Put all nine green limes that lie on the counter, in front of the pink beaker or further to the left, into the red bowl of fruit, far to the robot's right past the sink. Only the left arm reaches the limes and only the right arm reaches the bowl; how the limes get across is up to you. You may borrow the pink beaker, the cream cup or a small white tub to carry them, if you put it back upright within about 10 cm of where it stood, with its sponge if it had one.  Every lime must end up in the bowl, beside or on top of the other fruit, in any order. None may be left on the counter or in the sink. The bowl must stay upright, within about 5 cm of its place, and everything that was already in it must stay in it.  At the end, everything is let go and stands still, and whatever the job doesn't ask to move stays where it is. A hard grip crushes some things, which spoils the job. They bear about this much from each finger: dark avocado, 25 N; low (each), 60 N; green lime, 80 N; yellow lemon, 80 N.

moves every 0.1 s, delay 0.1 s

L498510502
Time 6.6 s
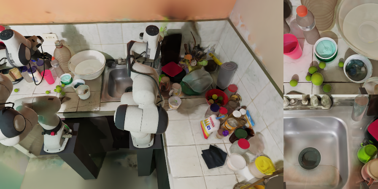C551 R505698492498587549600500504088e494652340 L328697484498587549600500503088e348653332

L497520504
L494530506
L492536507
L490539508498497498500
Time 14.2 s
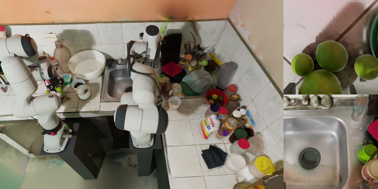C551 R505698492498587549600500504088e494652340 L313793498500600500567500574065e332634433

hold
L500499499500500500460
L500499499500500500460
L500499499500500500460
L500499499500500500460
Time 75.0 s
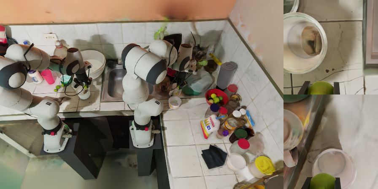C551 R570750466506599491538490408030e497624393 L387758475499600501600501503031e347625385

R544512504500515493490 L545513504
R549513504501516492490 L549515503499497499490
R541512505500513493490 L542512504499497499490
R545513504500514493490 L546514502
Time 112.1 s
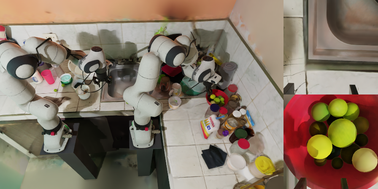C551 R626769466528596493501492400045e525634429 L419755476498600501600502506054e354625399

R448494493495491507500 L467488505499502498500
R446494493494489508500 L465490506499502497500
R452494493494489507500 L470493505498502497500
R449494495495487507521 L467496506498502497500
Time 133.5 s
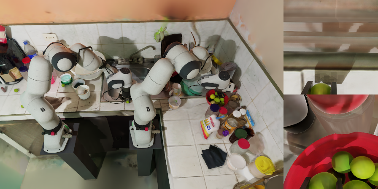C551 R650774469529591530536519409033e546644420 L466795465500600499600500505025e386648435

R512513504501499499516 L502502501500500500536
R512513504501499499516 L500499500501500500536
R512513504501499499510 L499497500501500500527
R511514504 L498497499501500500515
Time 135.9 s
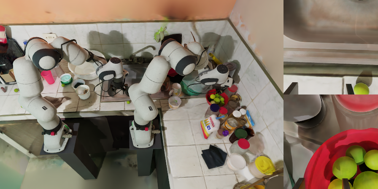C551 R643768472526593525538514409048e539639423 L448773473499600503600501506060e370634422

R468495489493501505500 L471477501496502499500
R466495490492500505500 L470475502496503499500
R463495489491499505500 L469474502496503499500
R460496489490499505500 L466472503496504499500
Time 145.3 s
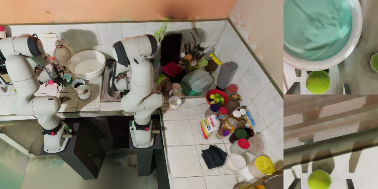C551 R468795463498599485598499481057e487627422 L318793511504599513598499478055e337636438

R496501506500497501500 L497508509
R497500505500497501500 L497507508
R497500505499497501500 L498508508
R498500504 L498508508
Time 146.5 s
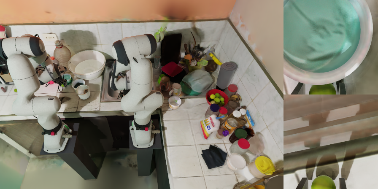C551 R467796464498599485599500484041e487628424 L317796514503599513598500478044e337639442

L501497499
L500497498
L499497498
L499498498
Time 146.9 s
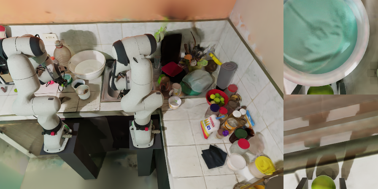C551 R467796464498599484599500484041e487628424 L317796514503599513598500478044e337639442

L499498498
R500499500500500500460 L500498498500499500460
R500499500500500500460 L501498498500499500460
R500499500500500500460 L501498498500499500460
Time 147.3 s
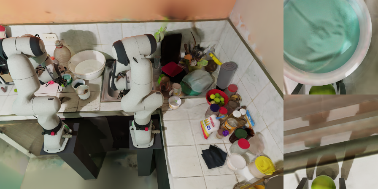C551 R467796464498599484599500484025e487628424 L317796514503599513598501478029e337639441

R500499500500500500475 L501499497500499499471
R500499500500500500475 L501499497499499499473
R500499500500500500475 L501500497499500499473
L501500498499500500473
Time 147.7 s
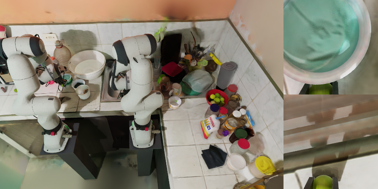C551 R467795464498599484599500484025e487628424 L317795513503599513598500479028e337639441

hold
hold
hold
hold
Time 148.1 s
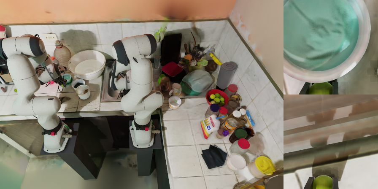C551 R467795464498599484599500484025e487628424 L317795513503599513598500479028e337638441

R503488502 L501489499
R506477503 L502477497
R522464509 L517463492
R538453515 L532453486
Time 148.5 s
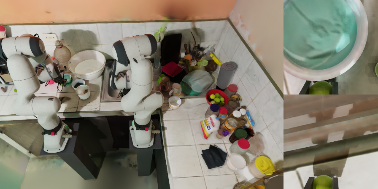C551 R468793464497598482598500483025e488627419 L318792513502599512598500479028e339636436

R554448518503499500490 L548449481
R564446518503498499490 L557448478
R568447515503498499490 L561449476
R569449513503498498490 L561450476
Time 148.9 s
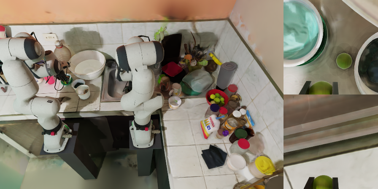C551 R484778470496598482598501482025e493624403 L334777508502599511598500479028e342629420

R567452511502501498490 L558452477501499499490
R565455509502503497490 L556454480
R558462506502506497490 L549461484501498500490
R551469504501507496490 L542467487
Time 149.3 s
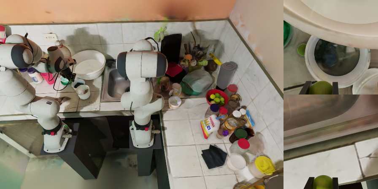C551 R502764473495599484597501477025e494625390 L352764501503599511598499480028e342625403

R546475502501508496490 L538475490501498500490
R544479502500509496490 L536480491
R545482501500511495490 L537485492500498500490
R547484501500512495490 L539487492
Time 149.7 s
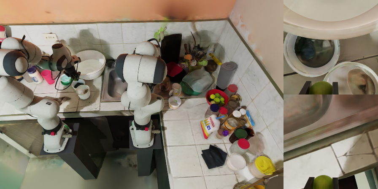C551 R514758473494599484595500467025e493626386 L363758496502599510599499483028e342624394

R548486500500514494490 L541490492499498500490
R548487499499515494490 L542492492499498500490
R548489498499516494490 L543495493499497499490
R548492498498517494490 L545497494499497499490
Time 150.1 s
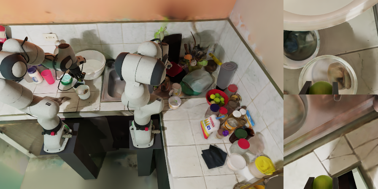C551 R526754473494599486589499454025e493626386 L373756491501600509599501485028e343624391

R549495498498518494490 L546500495499497498490
R550498497497518494490 L548503495498497498490
R551502497497519493490 L549507496498497498490
R552505498496519493490 L550510496497496497490
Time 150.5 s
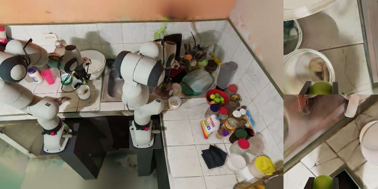C551 R538751471495599488579497439025e492626386 L384756487499600510599502488028e345624391

R553508498496519492490 L552514497496496497490
R553509499497519492490 L553516497496496497490
R554510500498519491490 L554518498496496497490
R555511500499519490490 L555518498496496496490
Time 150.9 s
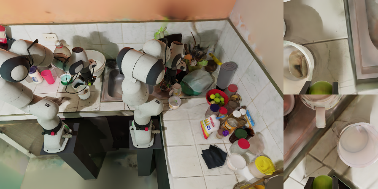C551 R550750469497599487565493424025e494625390 L394759483498600508600503492028e348624394

R555511499499519490490 L556519498496497496490
R554511499500519490490 L556519498496497496490
R554510499500519490490 L557519498497496496490
R554510499501519489490 L557519497497496496490
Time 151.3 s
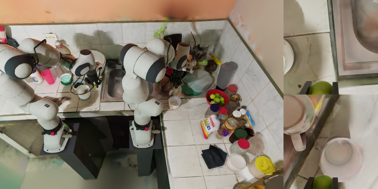C551 R563751468501599489548490413025e496624394 L406763480498600505600502496028e352625400

R554510498501518489490 L557519497497497497490
R554510498501518489490 L556519497497498497490
R554510498501518490490 L556519498497498497490
R554510498501517490490 L556520498498498498490
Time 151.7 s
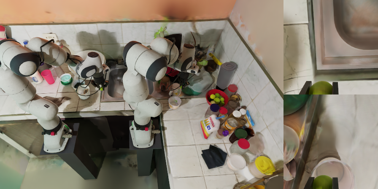C551 R576751466507599492530490405025e498624397 L417767476498600503600502500028e356626406

R555511498502516490490 L556521497498498498490
R555511498502516490490 L557521496498498498490
R554511498502515491490 L557521496497498497490
R554511498502515491490 L557521496497499497490
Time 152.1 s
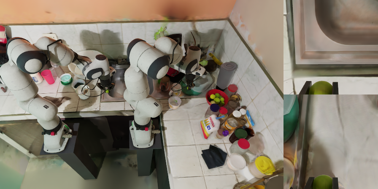C551 R589751464513599494513493401025e502624401 L429770473497600502600503503028e361628413

R554511499502514491490 L556521496497499497490
R554511499502513491490 L556522495498499497490
R554512499501512492490 L557522493498499497490
R554512499501511492490 L557522493498499497490
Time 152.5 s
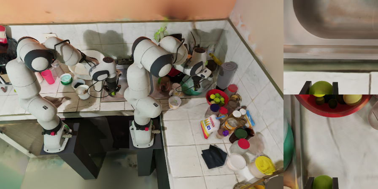C551 R602752463518598497498497400025e507625405 L440774470498600502600502504028e367631419

R554512500501510493490 L558522493498500497490
R554512501501509493490 L556521493498500498490
R541512502500506495490 L545518497498500498490
R537512504500504496490 L540517498
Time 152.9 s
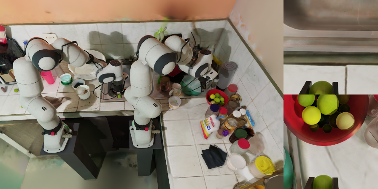C551 R615752461523597497489499401025e512626410 L453778466499600501600501505028e373635423

R534512505500502497490 L535516499
R532511506500502497490 L533515499
R528511505 L529514499
R526511505 L523512500
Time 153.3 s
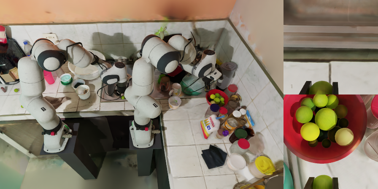C551 R621752460524597496487499401025e516627413 L458780465499600501600501505028e377638426

R523511506 L518510502
R522511506 L515509503
R521511505 L514508503
R520512505 L514508503
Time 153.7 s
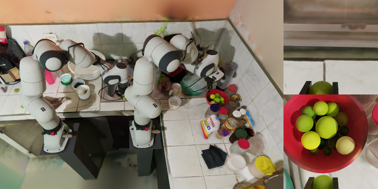C551 R625752461525597496486499401025e518628415 L460780465499600501600501505028e378639427

R520512504 L514508502
R518512504 L512508501
R515511504 L509506501
R513511504 L505504500
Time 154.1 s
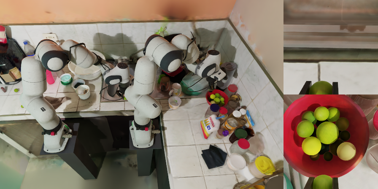C551 R628753460525597496486499401025e520629416 L462782465499600500600501505028e380640428

R510511505 L502500500
R509510505 L500498499
R509510504 L499496499
R509510504 L498496499
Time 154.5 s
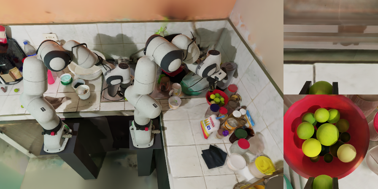C551 R628753461525597496486499401025e521629417 L464783465500600499600500505028e381642429

R508510504 L498497499
R507508503 L498497499
R504505502 L497497499
R501501502 L497497499
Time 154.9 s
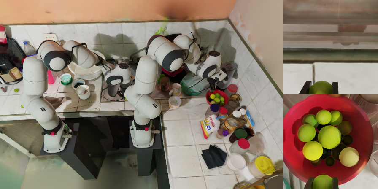C551 R631756461525597496487499401025e522630419 L464783465500600499600500505028e381642429

R499498501 L497497500
R498496501 L497498500
R497497500 L497499499
R497497500 L497500499
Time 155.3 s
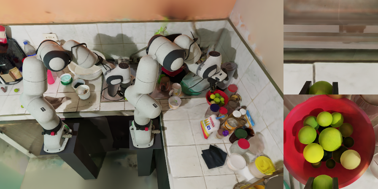C551 R631756462526597496487499401025e523631420 L464782465500600500600500505028e380641429

R497498500 L497500499
R497498500 L498500499
R497498499
R497498499
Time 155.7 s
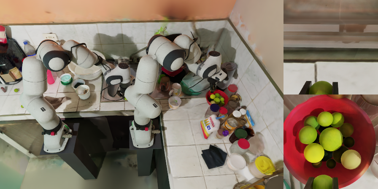C551 R631756462526597496487499401025e523631420 L463782465499600500600501505028e380641429

R497498499
R497498499
R497498499
R497498499
R497499499
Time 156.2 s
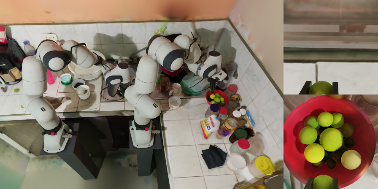C551 R631755462526596496487499401025e523631419 L463782465499600500600501505028e380641429

R496500498
R496501498
R497501498
R498500499
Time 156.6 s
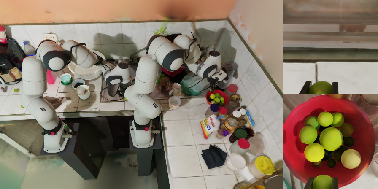C551 R631755462526597496487499401025e523630419 L463782465499600500600501505028e380641429

hold
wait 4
R505508498499505503490 L500509500
R510516496497510506490 L500516500
R516522496496515508490 L500524500
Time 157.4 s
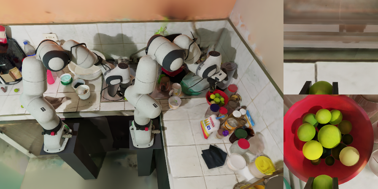C551 R629756460522597495484499401025e523631420 L463783465500600500600500505028e380641429

R525528497495518509490 L501530501
R530534500494520509490 L502532503
R532539500493521509490 L503532504
R531542501492521509490 L504526504
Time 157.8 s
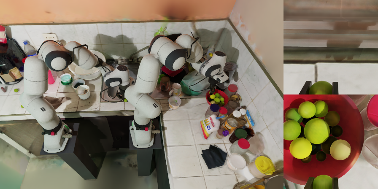C551 R630761459510599489469493405025e528635424 L462789464501600499600499505028e382643431

R529544500492521508490 L505520504
R525544501492521508490 L506513504
R522544501493521508490 L506509505
R519541502494516506490 L507507506
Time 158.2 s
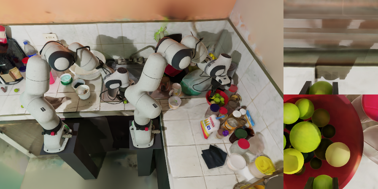C551 R633770458497598483454483413025e537642432 L461793463501600498600499505028e383645433

R518538502496510503490 L506507506
R516532501497506501490 L506507506
R513526501498505500490 L506507506
R512520502498505499490 L506506505
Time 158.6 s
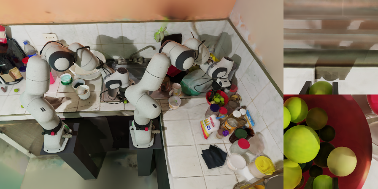C551 R635777458492598480450479416025e542648436 L462793464500600499600500505028e384646433

R512517502499504499490 L505505503
R512515503499504498516 L503504502500500500535
R512515502499504498516 L500501501500500500535
R512515502499504498516 L499499501500500500535
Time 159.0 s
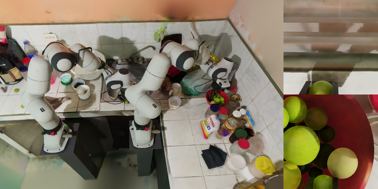C551 R635778458492598480450479416030e543648436 L463795465500600500600500505036e386647433

R512515502499504498510 L498498500500500500527
R512515502499504498500 L498498500500500500515
R512514503499503499500 L498498500
R510512502 L498498500
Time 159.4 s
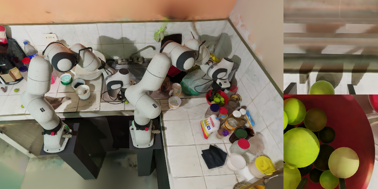C551 R636779458492598480447479418040e544650437 L463795465500600500600500505063e386647433

R507509503 L498498500
R504505503 L498498500
R501500502 L498498500
R499495501 L498498500
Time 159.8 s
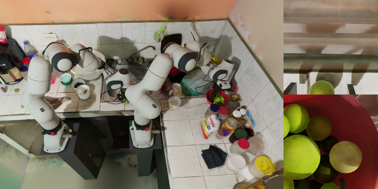C551 R638783458492597479447478418040e546653438 L463795465500600500600500505063e386647433

R498494500 L498498500
R497494499 L498498499
R497483499 L498486499
R496471499 L497474499
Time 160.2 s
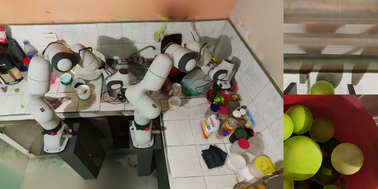C551 R639783459493598479447479418040e546652438 L464795465500600500600500505063e385646433

R489460498 L482459498
R480453497 L466449495
R472461495 L455450492
R466473492 L450456489
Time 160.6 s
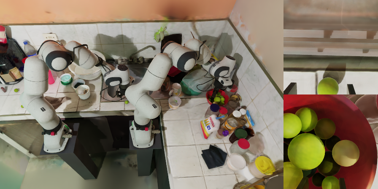C551 R638772462493598482446481418040e543649436 L459783467500600502600500506063e379640428

R462484489 L450462488
R467492486496499500500 L462474487497502500500
R468494486496498500500 L464477487497502500500
R469495486497496500500 L465477487497502499500
